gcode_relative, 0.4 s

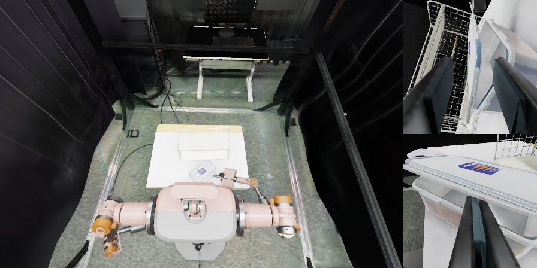R 334 -109 95, 26 90 -34, 96 -28 -1, 0. L 247 40 101, 79 -60 -9, -25 -19 -95, 30. Camera -115 -30 1479, 51 1 -86, 1 -100 -1

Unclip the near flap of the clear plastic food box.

T1 G91 G1 X-0.1 Y-0.5 Z-0.2 A0.2 B0.2 C-0.2 S0.0
T2 G91 G1 X0.7 Y-0.5 Z-4.0 A0.2 B-1.0 C0.0 S28.9
